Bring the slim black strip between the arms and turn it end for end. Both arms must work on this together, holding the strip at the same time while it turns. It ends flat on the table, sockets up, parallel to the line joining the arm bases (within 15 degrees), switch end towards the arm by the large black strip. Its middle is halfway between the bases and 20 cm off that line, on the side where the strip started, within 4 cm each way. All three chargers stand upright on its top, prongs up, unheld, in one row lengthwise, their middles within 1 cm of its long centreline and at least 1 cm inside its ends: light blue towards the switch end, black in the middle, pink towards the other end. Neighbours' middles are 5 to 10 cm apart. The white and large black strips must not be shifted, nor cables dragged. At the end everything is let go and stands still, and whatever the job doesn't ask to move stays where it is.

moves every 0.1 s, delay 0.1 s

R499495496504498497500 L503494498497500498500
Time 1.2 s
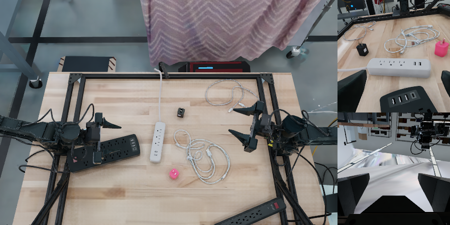C565 R555709342405495530470506405080 L453729329595530510506514401080

R498490493508496494500 L505487496494500497500
R495489483519491484500 L510482493489499496500
R491494475527487475500 L514481491484498495500
R489495470533482473500 L517481489481498495500
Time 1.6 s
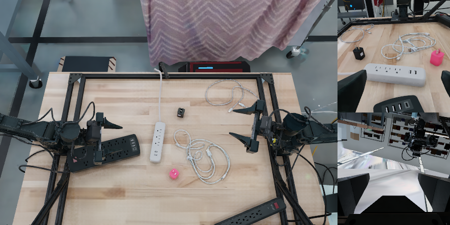C565 R554706335402508519485533407080 L457723327596526508508500400080

R489496469534479474500 L518480489480498495500
R491497467533477475500 L519482488480499496500
R492499466533475476500 L520483488480499495500
R493501466532472478500 L521484486480499495490
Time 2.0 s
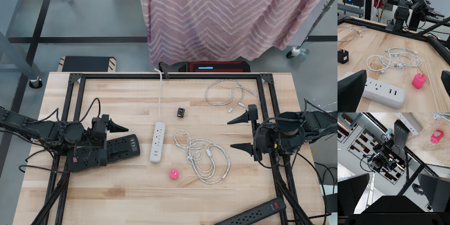C565 R551705323408538499529569434080 L464716323597522505511473404080

R494502466532470479500 L521486486480499496490
R496504465531468481500 L522487485479500496493
R497505464529467482500 L522489484479500497500
R499507464528465483500 L522491483480500497500
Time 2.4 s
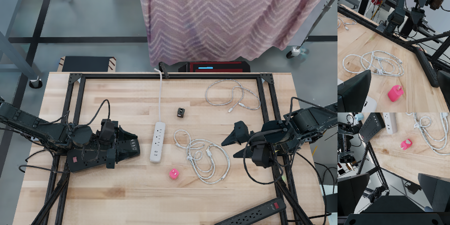C565 R549707309427566484568573489080 L473712317598519500510447416070

R501508463527464483500 L522492483480500497500
R504511463525462484500 L522495482479500497500
R506512463523461484500 L522496482479500497500
R509515463521460484500 L522499482479501497500
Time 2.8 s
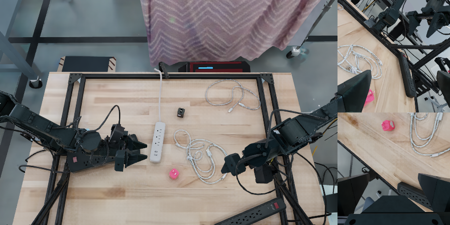C565 R550710295454587479571550550080 L482710310599514497508425434070

R511516463520459484500 L521500481480501497500
R514519463518458484500 L520502480480501498500
R516520463515457484500 L519504479479502499500
R520525464513457483500 L519506480479502499500
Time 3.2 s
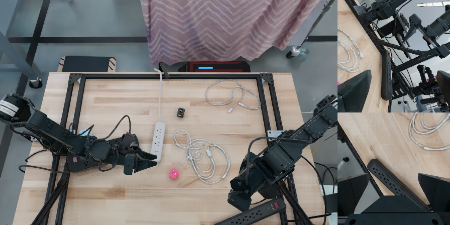C565 R555717280487598485535519592080 L490711303599509493505410457070

R522528464513457482500 L518508479480502498500
R527535466511458482500 L516510479480503498500
R531540468509460482500 L515510480480503499500
R527540477506471486500 L512509483483502500500
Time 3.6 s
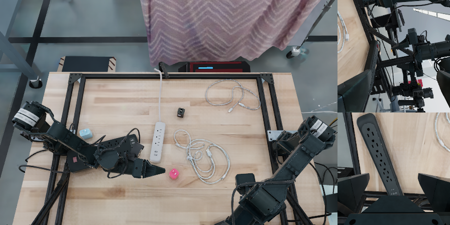C565 R566731266516599501480502598080 L497715295599504489503401484070

R522538484503481491500 L509508486486502500500
R514527493502492495500 L506506491492501499500
R508519497501496498500 L504504495494501499500
R503508499 L502502497
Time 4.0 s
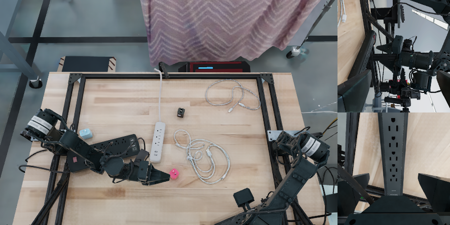C565 R572742262524597508463502593080 L500718291599502487502400497070

R501503500
hold
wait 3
R501506500500501500494
R502513500500501500494
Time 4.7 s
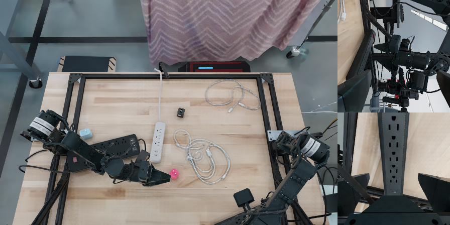C565 R573743262525597508463501593078 L500718291599502487502400499070

R505522500
R507528501
R506526501
R505522501
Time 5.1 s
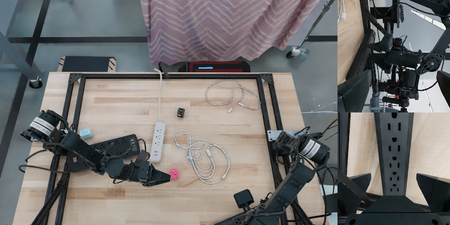C565 R575753262524597508464502593074 L500718291599502487502400499070

R503514501
R503509501
R502504500500500500460
R501502500500500500460
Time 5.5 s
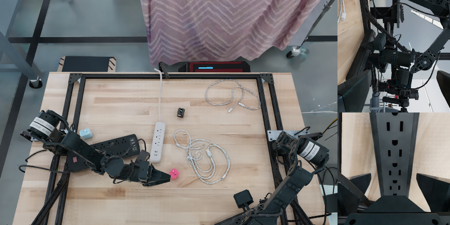C565 R576757262524597508464502593061 L500718291599502487502400499070

R500500500500500500460
R500500501500500500460
R500501500500500500460
R500501501500501499460
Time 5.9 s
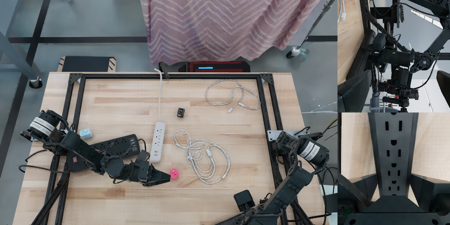C565 R576757262524597508464502593050 L500718291599502487502400499070

hold
R493498498 L501500499500497501500
R488496495 L502500497499494502500
R471489492 L505499495498487503500
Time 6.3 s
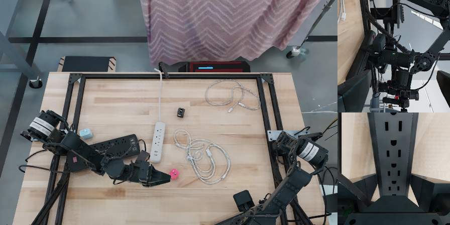C565 R574757261525597508465502594050 L500718290600503491503400498070

R458483490 L508499493496482503500
R452472500496504503490 L511499494496478503500
R456464510492509505490 L511499495496478504500
R469459526490512505490 L512498496496478504500
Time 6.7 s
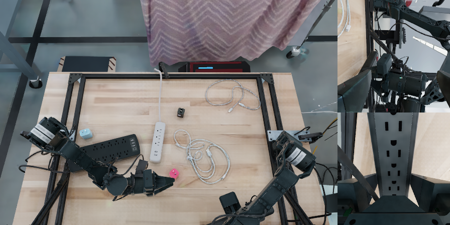C565 R557747261522597502470505595050 L504718288598506518506400503070

R480457536490512505490 L513500497496477504500
R493463546491510505490 L514499498496477503500
R500467551492509504490 L514500500496477503500
R507476555494508503490 L515500502496477503500
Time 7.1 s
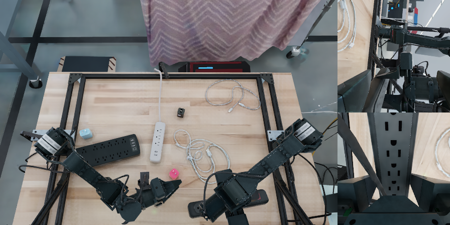C565 R552732278515598487484516597050 L510718287587512547508401510070

R509480556495506503490 L516500502496477504500
R511488550498503501490 L517499503496478503500
R511493543 L516499505497479503500
R508498529 L517500505498486502500
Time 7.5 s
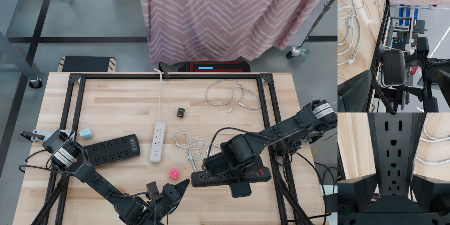C565 R556726298513597482489520597050 L517718288569517571507402517070

R504498519 L518499506499494501500
R502499508 L515501503
R501499502 L509501501
L504501500
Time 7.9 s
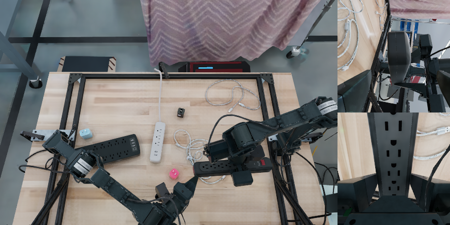C565 R557726303513597482489520597050 L522718290564518575507402518070

hold
hold
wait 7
L507502508
L513504515
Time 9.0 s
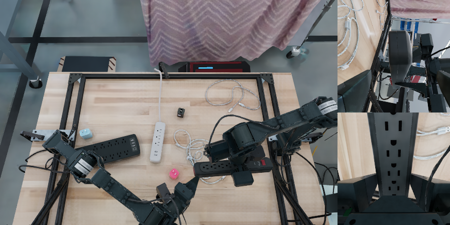C565 R557726303513597481489520597050 L523718290564518574507402518070

L522506525
L527507530
L523505525
L515502517500500499500
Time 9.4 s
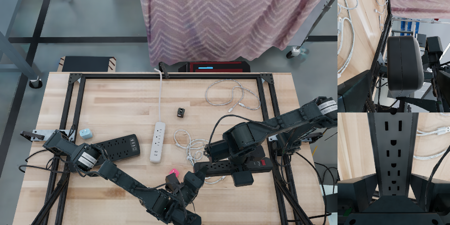C565 R557726303513597481489520597050 L533721302564519575508402518070

L506501505500500499460
L502502502500500500460
L500500501500500500460
L500500500500500499462
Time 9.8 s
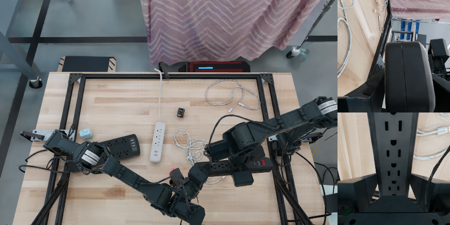C565 R557726303513597481489520597050 L534722303564519575507402518032

R499500499500503500490 L499500501500500500468
R498499498500506500490 L498499501500500501468
R496499495500514500490 L497500507502500502468
R494498493500521499490 L495500510503500503490
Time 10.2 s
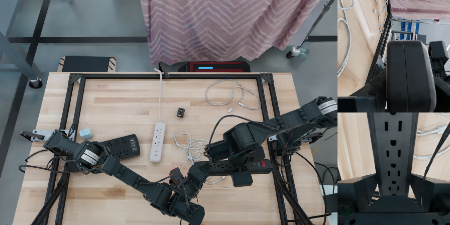C565 R557726302511597481496520598050 L533721304564519575508402518032

R493497491501527498490 L495501513504501504490
R491497489501529498490 L496501514504501503490
R490497488501530498490 L499501514505501503490
R489497489501531498490 L500499513505501501490
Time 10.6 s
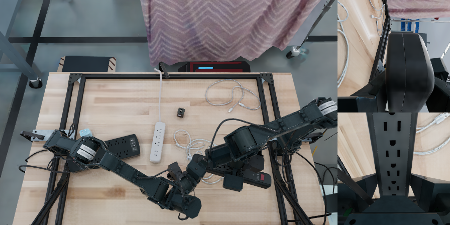C565 R554725298506598480534517592050 L532721309564518575512402513031

R489497489500531498490 L502500512505503500490
R488497490500531498490 L504500511505505500490
R487497490500531497490 L506499508504512499490
R486497489500531497490 L507498507503517498490
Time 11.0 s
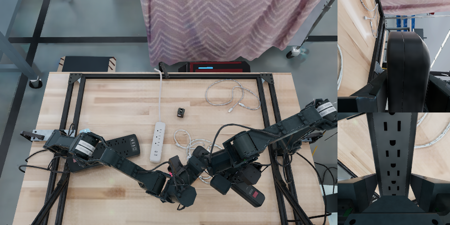C565 R549724293500598479570514570050 L533720313570513570513401506032

R486497489500531497490 L509499502503523497490
R486497489499530497490 L510498500502526496490
R485496490499530496490 L510498498501528496490
R484496490498531496490 L510498495501529496490
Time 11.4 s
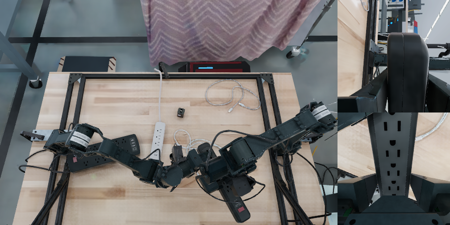C565 R544722289496598480593511535050 L538720314590510542510400502032

R484496489498531496490 L510497491501530496490
R483497490498530496490 L510498488501531496490
R482497490497530497490 L509497486500530496490
R482497490497530497490 L508499484500530497490
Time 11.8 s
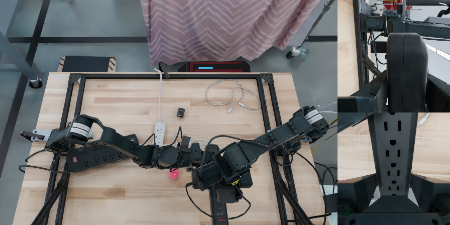C565 R538721284493598480600506493050 L542719310600505501505400501032

R482496489496531497490 L506497480499530497490
R480495489496531497490 L505498478498530497490
R480496489495530497490 L502499475497531497490
R480496489495530497490 L500498472497531497490
